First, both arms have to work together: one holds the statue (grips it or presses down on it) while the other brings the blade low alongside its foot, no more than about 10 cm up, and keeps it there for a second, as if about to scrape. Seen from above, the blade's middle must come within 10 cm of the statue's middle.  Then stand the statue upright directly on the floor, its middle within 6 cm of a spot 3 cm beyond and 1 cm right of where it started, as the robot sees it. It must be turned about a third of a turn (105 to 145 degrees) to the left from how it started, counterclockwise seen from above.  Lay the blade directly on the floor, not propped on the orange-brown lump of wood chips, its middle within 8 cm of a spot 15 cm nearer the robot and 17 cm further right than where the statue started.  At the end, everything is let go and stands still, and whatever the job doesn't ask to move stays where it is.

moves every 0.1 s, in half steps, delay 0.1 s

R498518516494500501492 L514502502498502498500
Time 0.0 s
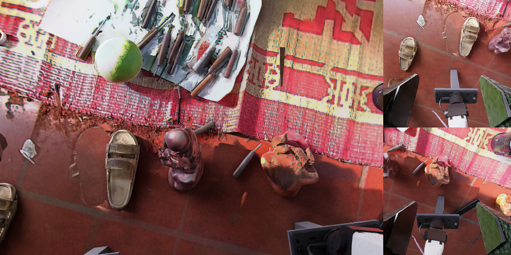C581 R586635286493589544599501514087 L415637267495590544599499513087

R499536530490502501492 L526504503496504496500
R497558546484502502488 L542508505492506495500
R494572554480504502492 L552510506491506493500
R492576555480504502495 L554512502489506493500
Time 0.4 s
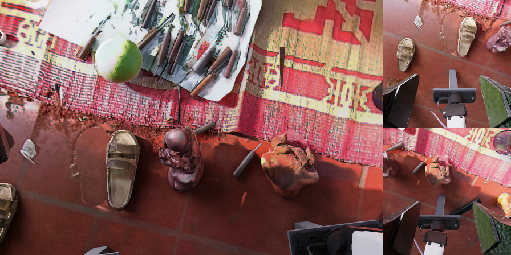C581 R586641291492592539599503513075 L419637268498590544599498510087

R492556539486504500500 L537508496489502493500
R492556535486504500492 L537506492489500495500
R492560535486504500492 L541506492489502495500
R491576543482504500495 L553504494489504495500
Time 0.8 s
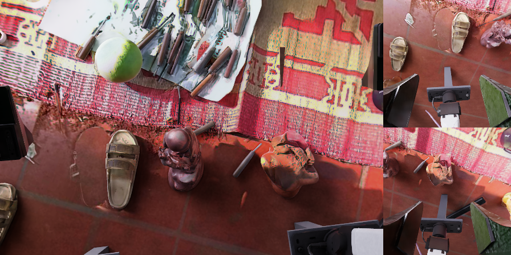C581 R584650298491594532599505511068 L426639269502592540600494507087

R493566531484502498500 L539502494490502495500
R493566529484504498492 L537502492490502497500
R493566529486504498492 L539504492488502497500
R490580535484504498495 L549504493488504497500
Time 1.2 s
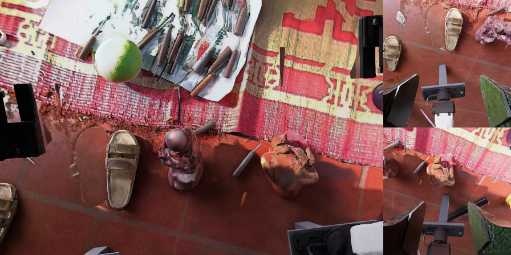C581 R583661304491597525599507510060 L432640270506593537600492504087

R491568525484504498500 L535502492490502499500
R492570521484504496492 L533504490490500499500
R491572523486504496492 L537504490488500499500
R489584527484504496495 L545506493488502499500
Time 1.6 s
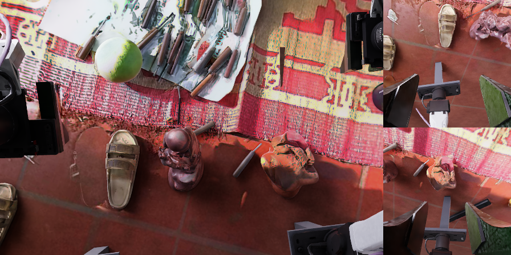C581 R582671310492598519599507508053 L439641270509594533600490502087

R492572517484502496500 L535506492488502499500
R492574517486504496492 L533506490490502501500
R492574517488504497492 L535506490490502501500
R489584523486504496495 L545506491490504501500
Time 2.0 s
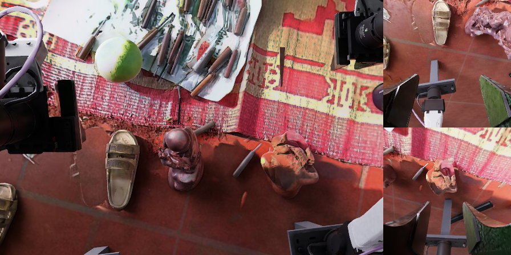C581 R581681314492599514600507506045 L446643271511595529599489499087

R491574513486504496500 L533504492490502501500
R490574515489504495492 L531506491490500501500
R490570521492504495492 L533506490490500503500
R489582525492504495495 L543508489490502503500
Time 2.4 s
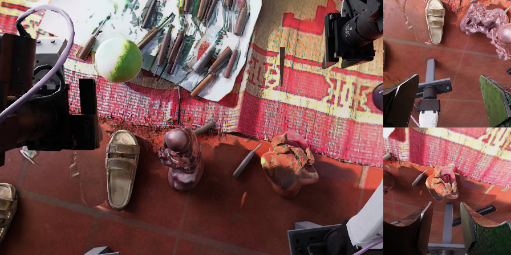C581 R580693319493599511600506504038 L452645272512596526599488497087

R490572517492502495500 L533506490490502503500
R492570521494504495493 L531508489490500503500
R491566529499504494493 L531508489492500503500
R490578537501504494500 L542510488492502503500
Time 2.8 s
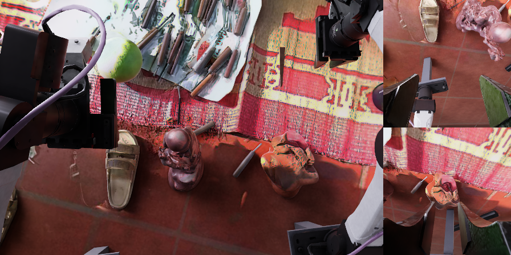C581 R579704323494599509600505503031 L459646272513596523599488495087

R491564529499504494500 L531506489492502503500
R490560535505504494500 L531508491492502503500
R491558547509504495500 L533510494492502503500
R490566557511504495500 L541512490492502503500
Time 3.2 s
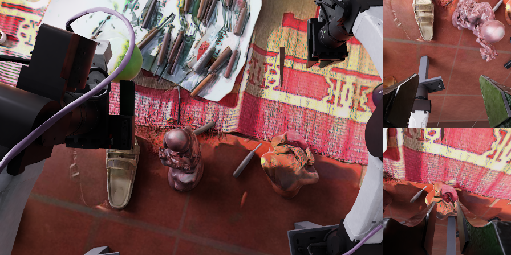C581 R577715327496599510600504501029 L465648271514597520599487493087

R491556543507504495500 L531508491494502503500
R490562537507504495500 L531508491494500503500
R490564539509504495500 L533508494496500504500
R489576549511504495500 L543512495496502504500
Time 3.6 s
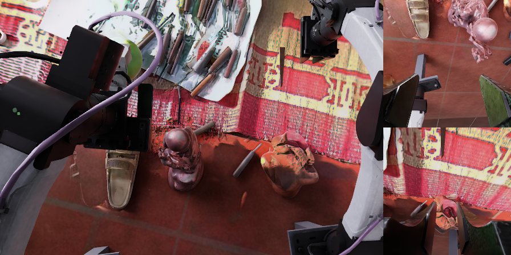C581 R576724333497599514600503499029 L471651270514598517599487491087

R492562537506504497500 L533510496496502504500
R490566533506504497500 L532510498498502504500
R490568533508504497500 L536510498498502504500
R490580539511504495500 L545512497
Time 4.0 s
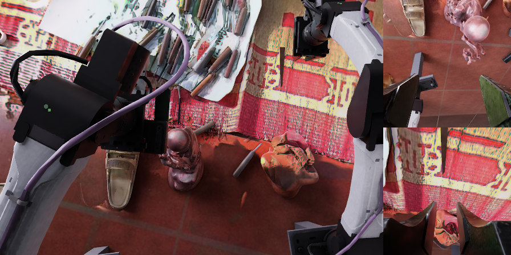C581 R575734338498598518600502498029 L477653269513598513599488490087

R491566529507504495500 L536510500
R492570521504502496500 L532510500500500504500
R492564519504502496500 L530510499500500504500
R494564521506502497500 L532510500
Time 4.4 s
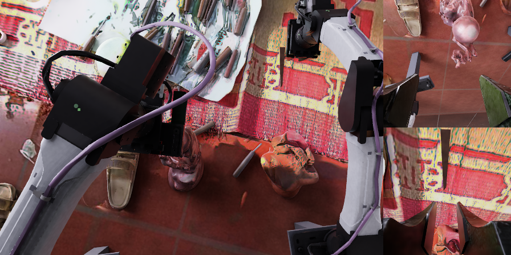C581 R574745342499598522600502497029 L483655268513598512599488488087

R494562513 L530510497500502502500
R493554509 L524506501
R495544510 L520504500
R495536508 L518504500500500502500
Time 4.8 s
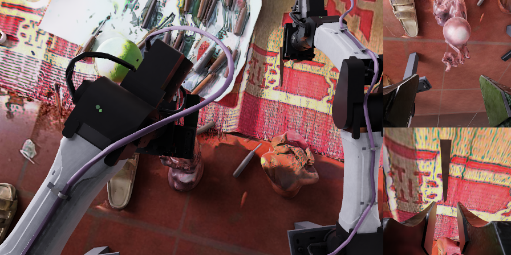C581 R574753344499597524600502496029 L487657268513599511598488487087

R496532504 L516504500
R496532500500502496500 L514504502
R496532498 L512504499
R496532496 L512502499500502504500
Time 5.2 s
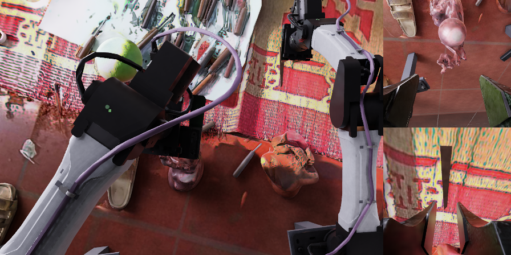C581 R573756345499597525600502496029 L489658267513599511598488487087

R497534492 L512502499
R497532490 L508502499
R497526490 L502502496
R497520492
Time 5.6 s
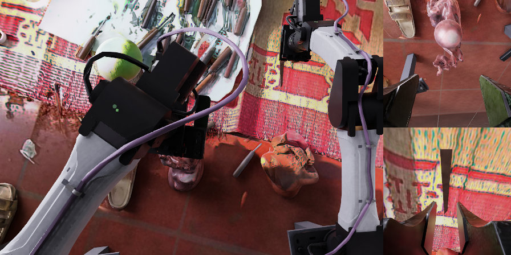C581 R573759345500597526600502495029 L491658268514599511598488486087

R497516494
R497516494
R497516494
R497514492
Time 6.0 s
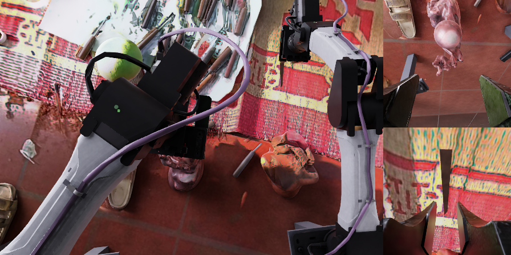C581 R573760345500597526600501495029 L491658268513599511598489486087

R499508494
R502502496 L496500496
L496500496
R502500496 L498500496
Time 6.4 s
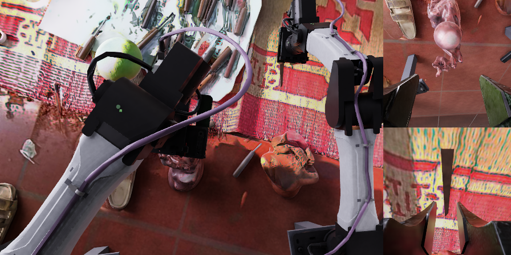C581 R573761345501597525600500495029 L491658268512599512598489486087

R502500496
hold
hold
hold
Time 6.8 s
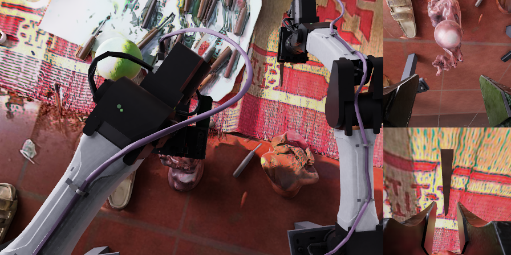C581 R573761345501597526600500495029 L491658268512599511598490486087

hold
R500518496 L503528506500498498500
R501536494 L506558515
R501536494498502502500 L507556513
R500538496 L512558521505496494500
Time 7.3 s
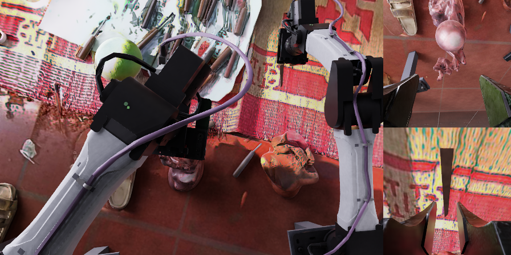C581 R573764344501597524600500495029 L490664267509599507599492486087

R500530504 L517558530509496493500
R499518508 L513552524507496493500
R499516508 L513546524509496493500
R501516510 L513542524509498493500
